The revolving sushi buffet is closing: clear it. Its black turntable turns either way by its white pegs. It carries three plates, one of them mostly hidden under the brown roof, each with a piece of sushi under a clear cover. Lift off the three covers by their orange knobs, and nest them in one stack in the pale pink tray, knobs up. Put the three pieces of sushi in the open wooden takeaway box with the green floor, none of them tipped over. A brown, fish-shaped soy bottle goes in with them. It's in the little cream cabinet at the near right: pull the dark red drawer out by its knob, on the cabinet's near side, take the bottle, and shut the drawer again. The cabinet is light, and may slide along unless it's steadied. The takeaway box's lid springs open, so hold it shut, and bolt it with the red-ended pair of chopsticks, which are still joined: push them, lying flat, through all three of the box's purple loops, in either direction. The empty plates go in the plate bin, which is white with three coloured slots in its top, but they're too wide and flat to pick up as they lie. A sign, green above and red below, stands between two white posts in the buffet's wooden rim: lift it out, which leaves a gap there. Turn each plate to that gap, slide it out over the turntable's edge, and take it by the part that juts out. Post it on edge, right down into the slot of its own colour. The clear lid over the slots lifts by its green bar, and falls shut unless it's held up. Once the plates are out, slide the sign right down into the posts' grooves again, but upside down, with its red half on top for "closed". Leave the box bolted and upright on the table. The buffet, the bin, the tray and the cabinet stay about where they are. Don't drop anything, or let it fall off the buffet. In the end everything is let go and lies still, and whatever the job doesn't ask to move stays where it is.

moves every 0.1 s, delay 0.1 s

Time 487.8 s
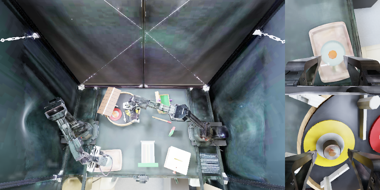C565 R474784351482598500598518509055 L428774258534594493519500598044

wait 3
R501500501500500500467 L502499505500500501500
R500500500500500500467 L502499511
R500499500500500500480 L506497522500500502500
R500499501500500500492 L507497532501500503500
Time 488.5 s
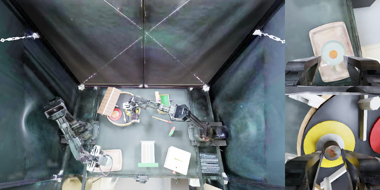C565 R474784351482598500598518509030 L429773259533594492522501598044

R500498500500500501493 L508499540502499504468
R500500500500500500493 L507500544502498505468
R501492500 L506500544502499505480
R503484499 L505501544502499505500
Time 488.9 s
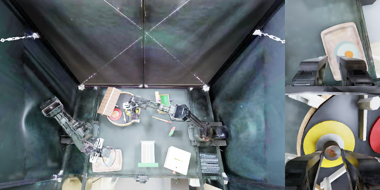C565 R475784351483599500598517509030 L433770275530595493524500597013

R509473498500500501504 L505501543502499506500
R513465496 L505501543502498506500
R524463495501501502490 L505500543501498506500
R531468493 L505499542501499506500
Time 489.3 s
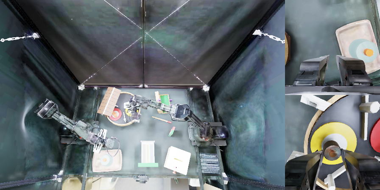C565 R481777349484599500598515509029 L436769289525597495525499597012

R534477498501500502504 L507498541500499505500
R536484506 L508497539500499504500
R536489516 L510499539500498504500
R536493526 L511500538500499505500
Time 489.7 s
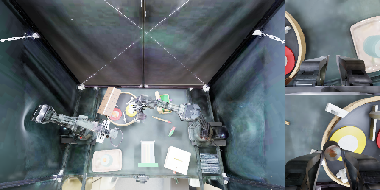C565 R492773349484599500598516510029 L439768304521598496526499597012

R535494530 L512502539500499505500
R534494531 L513503539500499505500
R534496529 L513503539500499505500
R534496529 L513503538500499505500
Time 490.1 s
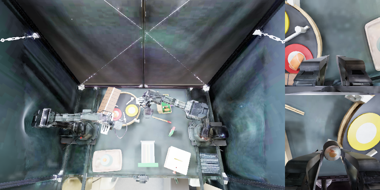C565 R504773359484599500598516510029 L444768318515599497527498596012

R534497529500501500500 L513502538500499504500
R534497528 L513502538500499504500
R534498528 L513502538500499504500
R535498528 L513502539499499504500
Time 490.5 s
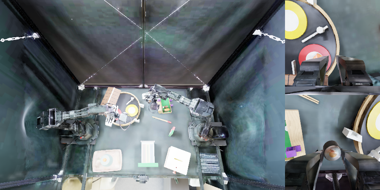C565 R513773367484599499598516509029 L448769329511599498528499596012

R535498528 L513503539500500504500
R535498529 L513504539500499503500
R535499527 L512508538500500503500
R535500527 L512509538500499503500
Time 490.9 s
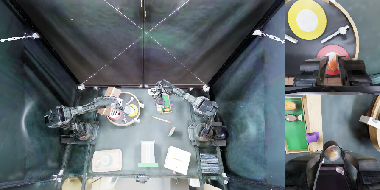C565 R525773376484599499598516509029 L453770343507600499529499596012

R537501524 L511514535500499504500
R539501523500501500500 L510517532500500504500
R538504520 L509523522
R537507518 L508527515501500502500
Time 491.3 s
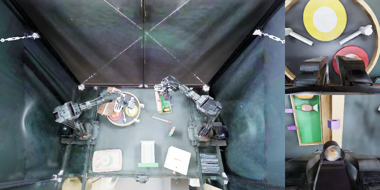C565 R537774384484599499598516509029 L456777354502600499530500596012

R530515514 L507525507
R525522512 L505521502
R516531508 L501514498
R510534505 L498509497
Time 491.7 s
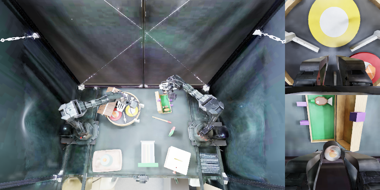C565 R545780388483599500598517509029 L459783357502600501530498595012

R506529503 L497505496
R504528501 L497503496
R504526502 L497503496
R504525502 L497503496
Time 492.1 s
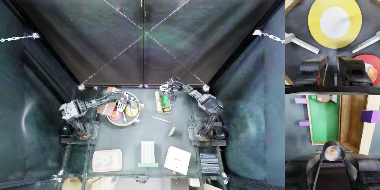C565 R546789389483598501598517509029 L459784356501600501530499595012

R504522501 L498502496
R504519500 L498501497
R504516500 L499500498
R504516500
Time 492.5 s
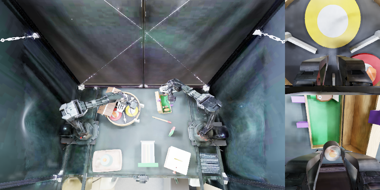C565 R546793389483598501598517509029 L458785356501600500529500596012

R504515501
R504516500
R504515499
R504511499
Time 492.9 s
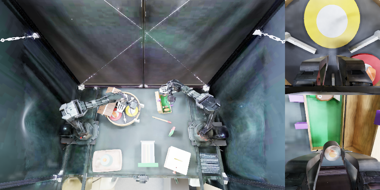C565 R545796389483598501598517509029 L458785356501600500529500596012

R503508499
R504508499
R504507500
R504507499
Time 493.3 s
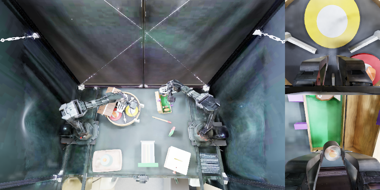C565 R546797389483599500598517509029 L458785356501600500529500596012

R503505499
R503504501
R502501501
hold
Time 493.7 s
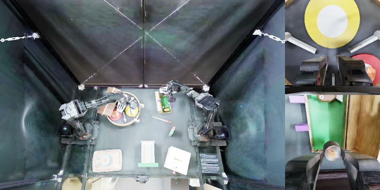C565 R546798389483599500598517508029 L458785356501600500529500596012

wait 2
R500502500
R500503500
R500506500
R500507500
R499506500
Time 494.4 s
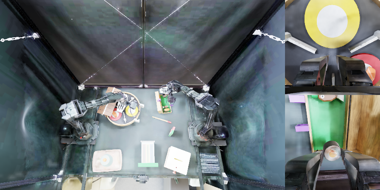C565 R546799389483599500598517508029 L458785356501600500529500596012

R500507500 L500500500
R500508500 L500501500
R500508500 L500502501
R500507500 L500504500
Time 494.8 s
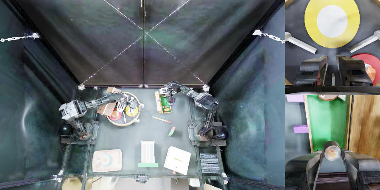C565 R546802389483599500598517508029 L458785356501600500529500596012

R500508500 L500506500
R500507499 L500508500
R500508499 L500509500
R500508500 L500511500
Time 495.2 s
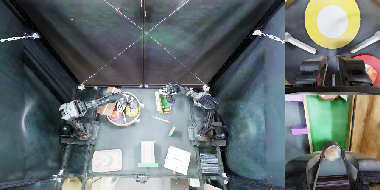C565 R546804389483599500598517508029 L458786356502600501529499596012

R499507500 L500511500
R500506500 L500511500
R500505499 L499510500
R500503499 L499509499
